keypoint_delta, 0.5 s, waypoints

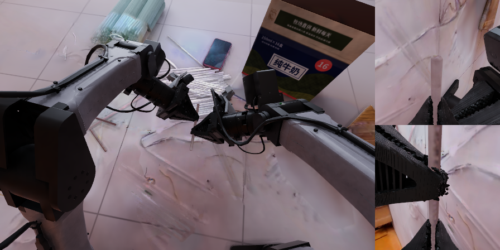R 31 446 193, -80 58 11, 57 81 -12, 6. L 29 448 236, 78 57 -25, 57 -82 -7, 6. Camera 570, 2 90 43, 100 -2 0

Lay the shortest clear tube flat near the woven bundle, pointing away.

R530497489504505499498496500 L471478506510491503483523503
